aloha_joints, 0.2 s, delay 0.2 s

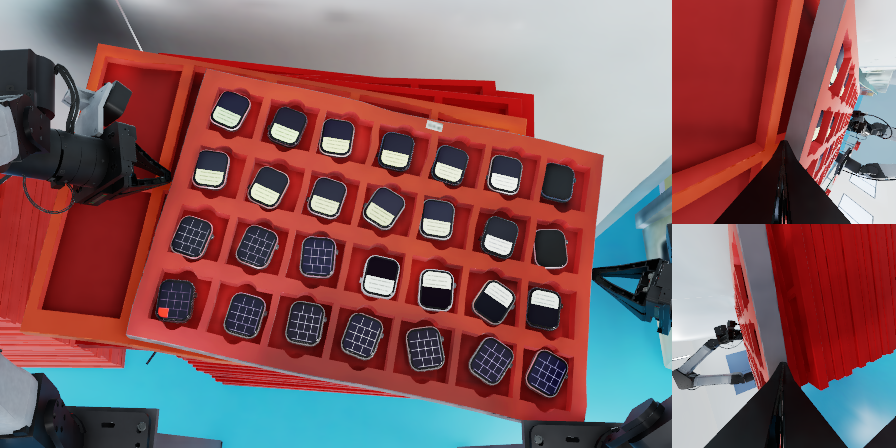R joints -45 130 44 -42 -59 -40, 220 -325 -42, 38 83 -40, -22 -34 -91, 0. L joints 6 107 53 -30 42 -7, 318 229 12, 14 -66 -74, 14 -73 67, 0. Camera -2 0 850, 30 1 -95, 3 -100 0
[0.101, 1.868, 0.921, -0.529, 0.734, -0.128, 0.00, -0.786, 2.273, 0.768, -0.737, -1.031, -0.691, 0.00]

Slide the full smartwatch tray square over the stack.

[0.082, 1.866, 0.916, -0.593, 0.896, -0.123, 0.00, -0.749, 2.276, 0.745, -0.868, -1.106, -0.683, 0.00]
